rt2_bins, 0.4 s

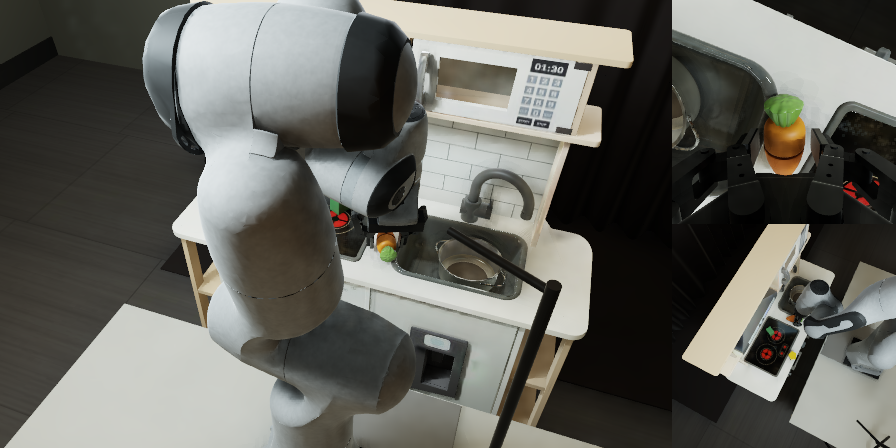R 403 13 87, 20 7 -98, -37 93 -1, 47. Camera -378 -174 822, 71 26 -66, 35 -94 0

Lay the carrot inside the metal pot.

0 128 128 128 127 129 128 255
